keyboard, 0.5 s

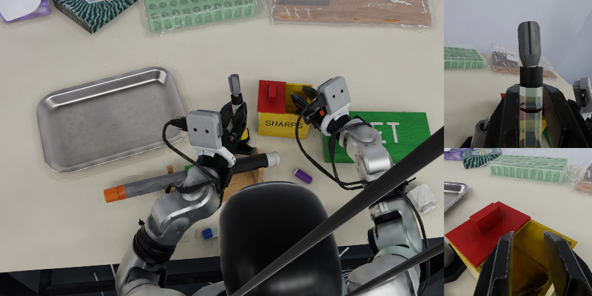R 157 800 567, -57 21 80, 82 5 57, 25. L 25 675 452, 36 -3 93, 88 -33 -35, 18. Camera 908, 0 87 48, 100 0 0

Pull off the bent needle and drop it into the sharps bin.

R> d3 r11 s5 L> x18
